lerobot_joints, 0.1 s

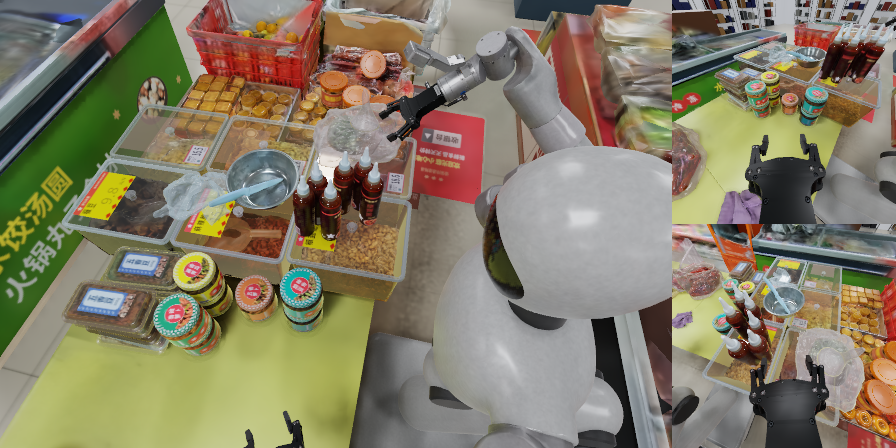R joints -66 45 105 -123 50 60 68, 255 -434 400, 75 28 -59, 36 -93 1, 71. L joints -49 110 64 -126 -80 5 -33, 355 227 303, 54 -72 -45, -80 -61 2, 58. Camera 245 245 992, 11 -54 -84, -98 -21 1
{"right_j1.pos": -66.2, "right_j2.pos": 44.6, "right_j3.pos": 105.3, "right_j4.pos": -123.4, "right_j5.pos": 50.5, "right_j6.pos": 59.9, "right_j7.pos": 68.0, "right_grip.pos": 100, "left_j1.pos": -49.2, "left_j2.pos": 110.0, "left_j3.pos": 63.6, "left_j4.pos": -126.3, "left_j5.pos": -79.9, "left_j6.pos": 4.6, "left_j7.pos": -33.1, "left_grip.pos": 83}

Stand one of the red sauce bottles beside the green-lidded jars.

{"right_j1.pos": -66.2, "right_j2.pos": 44.6, "right_j3.pos": 105.3, "right_j4.pos": -123.4, "right_j5.pos": 50.5, "right_j6.pos": 59.9, "right_j7.pos": 68.0, "right_grip.pos": 100, "left_j1.pos": -51.1, "left_j2.pos": 99.4, "left_j3.pos": 56.4, "left_j4.pos": -129.3, "left_j5.pos": -81.7, "left_j6.pos": 14.6, "left_j7.pos": -26.0, "left_grip.pos": 79}
